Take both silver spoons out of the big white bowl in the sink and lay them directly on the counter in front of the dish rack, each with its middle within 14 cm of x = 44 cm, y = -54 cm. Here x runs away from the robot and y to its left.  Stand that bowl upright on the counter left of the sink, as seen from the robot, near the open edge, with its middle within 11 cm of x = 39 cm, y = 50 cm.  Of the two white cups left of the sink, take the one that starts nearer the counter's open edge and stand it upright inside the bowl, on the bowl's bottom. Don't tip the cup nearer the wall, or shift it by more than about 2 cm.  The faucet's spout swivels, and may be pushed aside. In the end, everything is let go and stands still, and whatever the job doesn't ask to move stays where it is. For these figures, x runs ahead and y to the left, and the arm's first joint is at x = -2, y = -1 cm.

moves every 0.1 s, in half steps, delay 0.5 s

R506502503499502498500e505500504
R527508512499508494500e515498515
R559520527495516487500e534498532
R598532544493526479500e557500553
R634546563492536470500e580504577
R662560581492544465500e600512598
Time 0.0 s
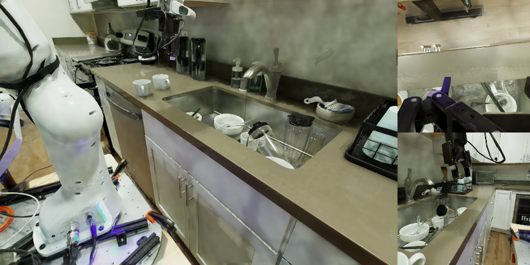C530 R467541442483598488446501584088e418459348

R681574594494548460500e616522614
R692590606495550459500e626536627
R698604612498552455500e630552634
R696618617501550453500e629568637
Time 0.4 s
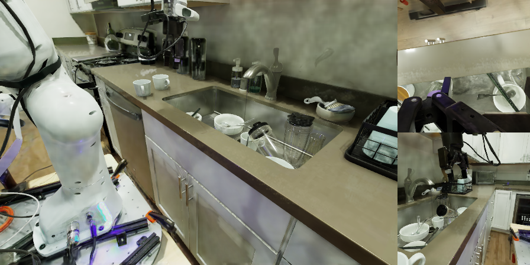C530 R477545445491599487454507589088e422459352

R691628616506548453500e623582635
R680634613511544455500e614594627
R664634605513538458500e604602616
R641628598515532462500e588604604
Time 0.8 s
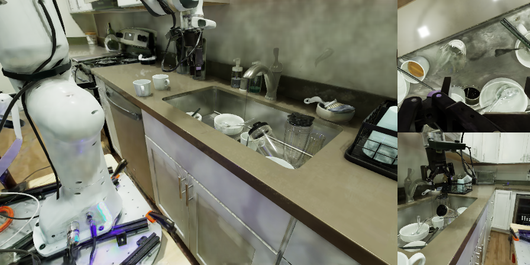C530 R503557456510598485479517596088e436463366

R619618590515526464500e574602592
R596602577515522469500e558592575
R574578564514516476500e542578559
R555550549511512483500e528556542
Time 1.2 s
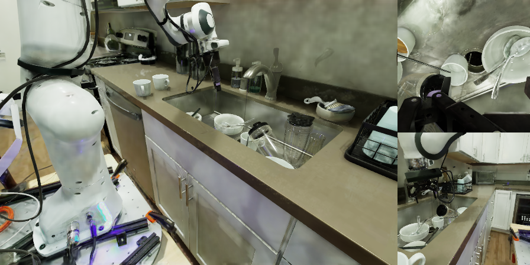C530 R529578469529594484504515599088e452473383

R537520534507506487500e515536526
R525498525504504491500
R520488519503502494500
R515486515503502494500
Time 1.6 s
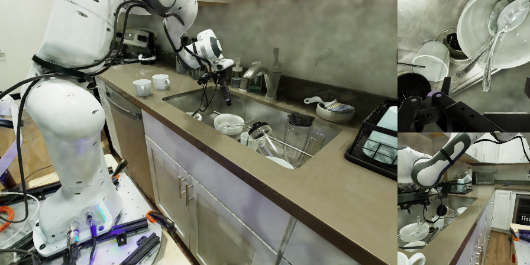C530 R543596479541590486516508598088e462485393

R513490511502502495500
R512494509
R511496508
R507498505
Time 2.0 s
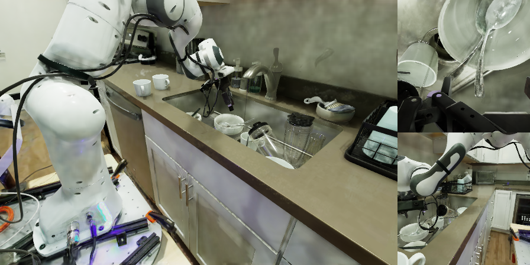C530 R546600481543589487519505598088e464490397

R505500502
hold
hold
hold
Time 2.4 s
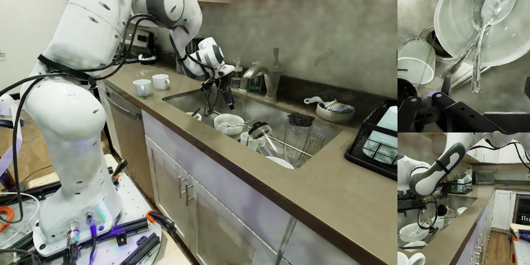C530 R547599483544589488519504598088e464490397

hold
hold
R520514491502500495484
R543530483501498490484
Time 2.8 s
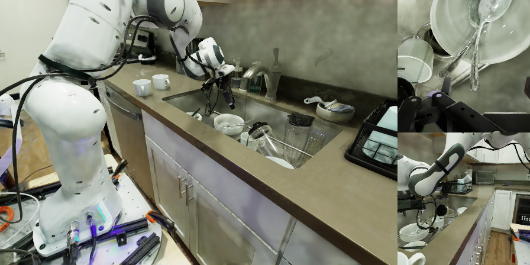C530 R548599483545588488519504598088e464490397

R563548477504496486462
R570560477506494485472
R564562480507494487475
R543546487507496492481
R533540493507496496490
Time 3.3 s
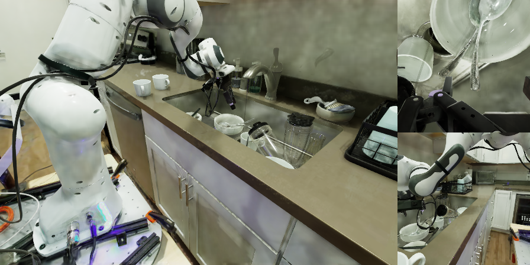C530 R550599482547587487520504598075e465491398

R527532499506498499500
R526528502
R524528502
R521522504
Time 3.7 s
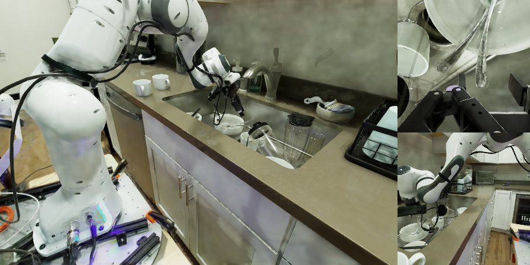C530 R560608478554583488518502598047e468495399

R519520505
R516518505
R516520505
R516520505
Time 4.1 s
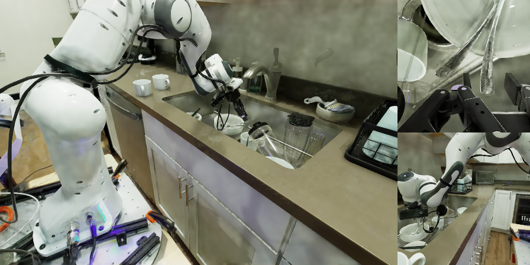C530 R563612476555583489518501598046e470498400

R514518504
R512516505
R512514505
R509510504
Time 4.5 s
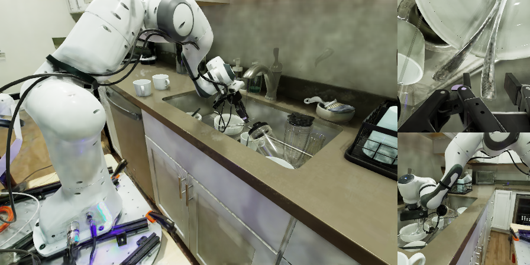C530 R565614476555583489519501598046e471500401

R507508505
R505506504
R505504504
R505504504
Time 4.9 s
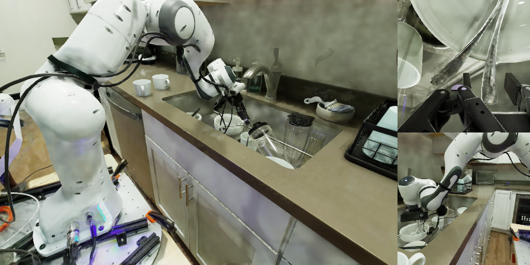C530 R567616476555583489519501598046e472502401

R505504504
R504504503
hold
hold
hold
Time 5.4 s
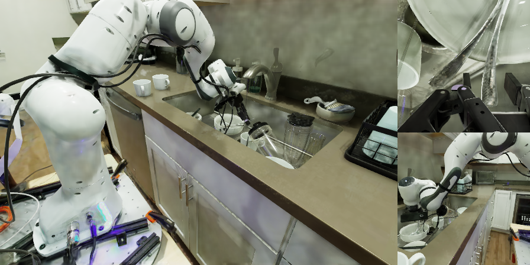C530 R567616476555583489518501598046e472502401

R494500501
R496500500
hold
hold
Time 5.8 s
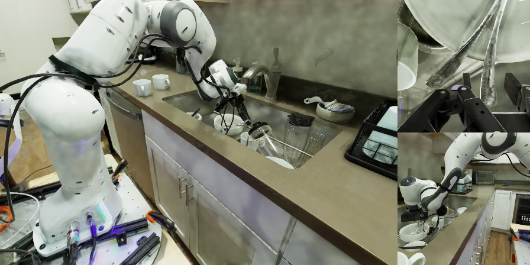C530 R568617476555583491518499598046e473503401

hold
hold
hold
hold
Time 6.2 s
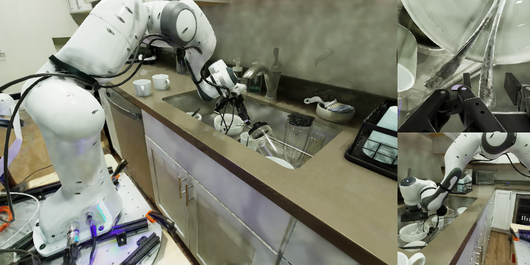C530 R567617477555583491518499598046e473503401

hold
R499498498497498499460
R499498498497500499460
R499498498498500501460
R499498498498500501466
R499498498500500500476
R499498498500500500481
R499498498500502500481
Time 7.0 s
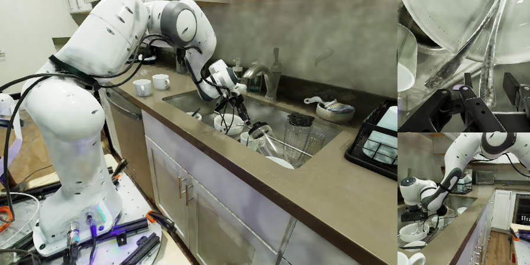C530 R568617477555583491517499599034e473503401

R499498498500502500481
hold
hold
hold
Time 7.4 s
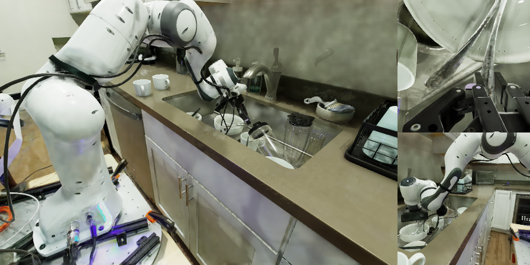C530 R568617477555583491517499599019e473502401

hold
R499482498
R499466498
R497438499
R496416500
R489412497
R483418494
R467428486
R454438482
R429430471
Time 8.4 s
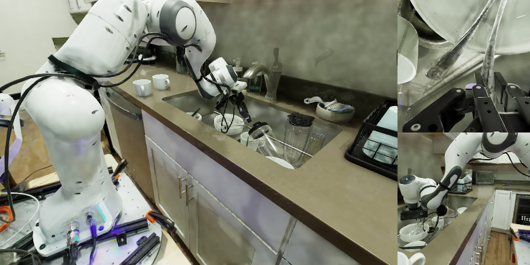C530 R569611477556582491518499598019e472500400

R407420460
R400422448
R397426438500504504490
R402436431501506506490
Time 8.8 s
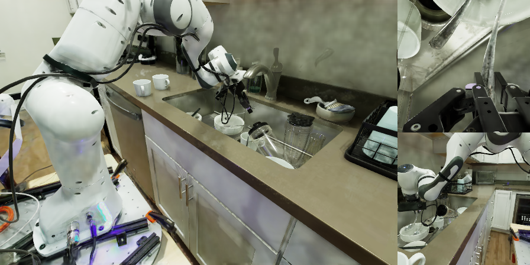C530 R567599478556582491518499598019e468493396

R422456443503508505490
R426460441503508505490
R427462440505510504490
R423460435506510506490
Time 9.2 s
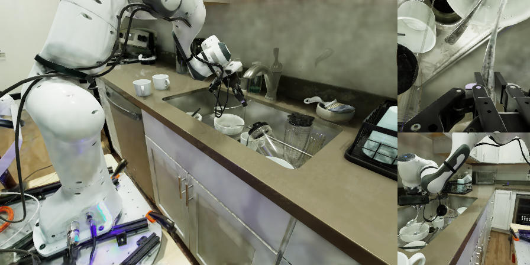C530 R556589474555583491517500599019e462483391

R438468450505510504490
R443464443505510504490
R445464434505510504490
R455464420505510504490
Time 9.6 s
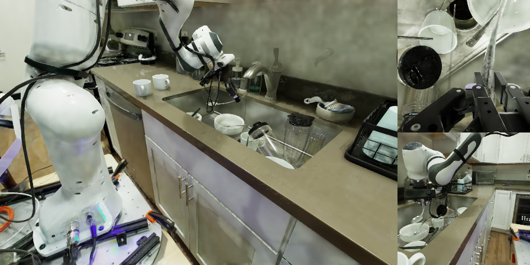C530 R546582466553584489519501598019e455474383

R462462407506510503490
R476470424506508503490
R489474419506508503490
R502478417507506505490
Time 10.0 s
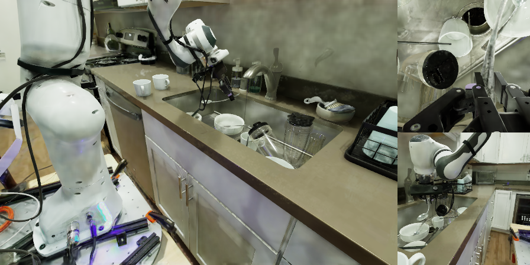C530 R538577459551585488522501598019e449469377

R509482410507506505490
R510486432507502505490
R516486434507502505490
R522488433509502504490
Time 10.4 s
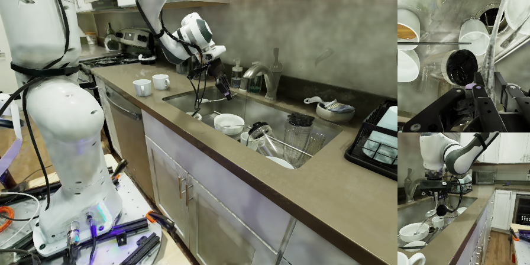C530 R535573448550585486526500596019e443464369

R532490425509502504490
R528492439509502504490
R534492438509502504490
R537494438509502504490
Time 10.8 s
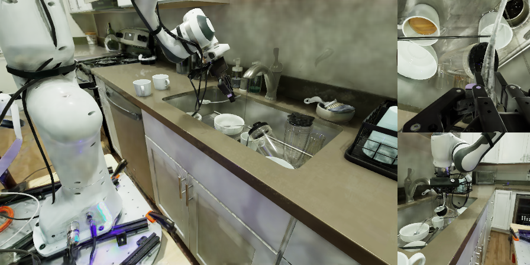C530 R537571435548586484530501595019e439462363

R544494432509502504490
R538494445509502504490
R541494443509502504490
R542494440509502504490
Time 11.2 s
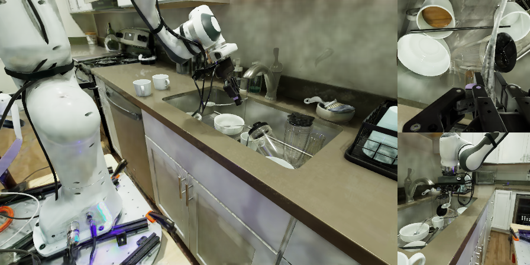C530 R541570424546587483533501594019e438461359

R547496433509502504490
R541496445510502501490
R544496443510502501490
R546496442510502501490
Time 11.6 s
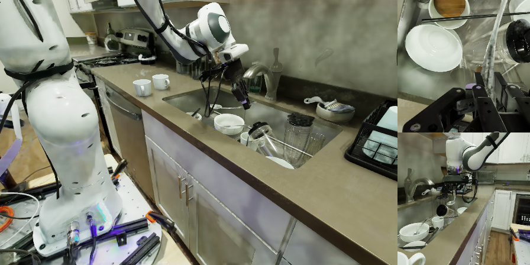C530 R547570413543588482536501593019e438461356

R551494435508504502490
R545494445507502501490
R549494445507502501490
R556494444507502501490
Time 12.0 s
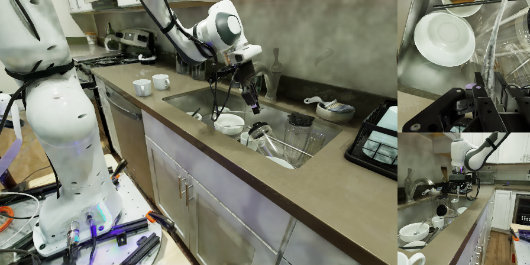C530 R553570403541589482539501592019e438460355

R562494435508504502490
R560494448507502501490
R567496447506502499490
R572498444506504499490
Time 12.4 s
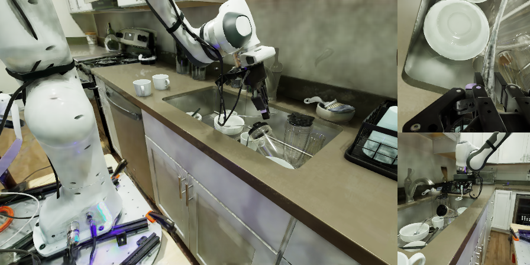C530 R558570392539590482541501591019e439461353

R577500437507504501490
R571500447504504500490
R574498443504504500490
R574498440
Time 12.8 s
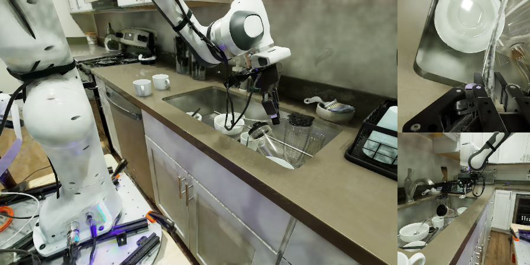C530 R563569382536591482543500590019e441461352

R581498432504504500490
R574498443
R576498439503504498490
R577498437503504498490
